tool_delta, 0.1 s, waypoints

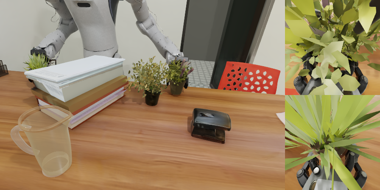R -532 439 893, 22 30 -93, -97 0 -23, 90. L 202 440 881, -5 30 -95, -100 0 5, 92. Camera 498, 2 50 87, 100 -4 0

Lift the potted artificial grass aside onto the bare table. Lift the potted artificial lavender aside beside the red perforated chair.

R510504497500501500460 L509496498500500500459
